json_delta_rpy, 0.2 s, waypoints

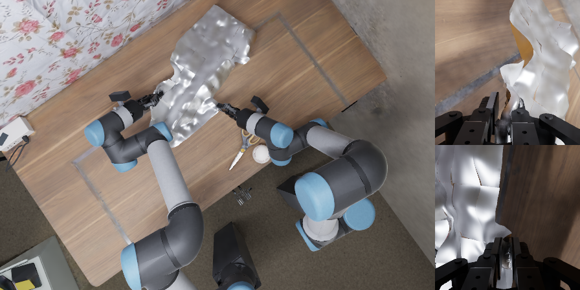R 578 -99 121, 76 31 -58, -53 -22 -82, 9. L 752 64 151, 10 -83 -55, -50 -52 70, 9. Camera 412 47 1429, 5 -4 -100, -59 -81 0

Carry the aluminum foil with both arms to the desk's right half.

{"right": {"position": {"x": 2.7, "y": -18.3, "z": -2.0}, "rotation": {"roll": 0.0, "pitch": 0.0, "yaw": 0.7}, "grip": 0.00}, "left": {"position": {"x": -2.1, "y": -15.8, "z": -3.1}, "rotation": {"roll": 0.0, "pitch": 0.1, "yaw": 0.3}, "grip": 0.00}}
